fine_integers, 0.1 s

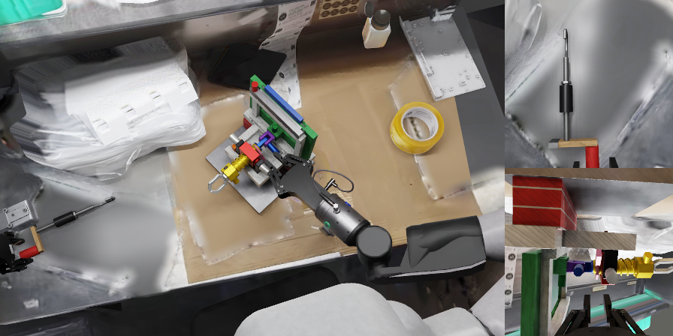R 393 -86 149, 89 38 -25, -40 91 -4, 16. L 414 456 49, 3 -26 -96, -99 -10 0, 39. Camera 108 61 1099, 29 -10 -95, -34 -94 0
39311,-8629,14937,-4056,17823,2570,1572,41383,45558,4932,21920,-19741,2962,3858

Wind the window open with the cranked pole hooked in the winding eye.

39307,-8518,15216,-4031,17744,2613,1517,41389,45836,5040,21993,-19736,2950,3754
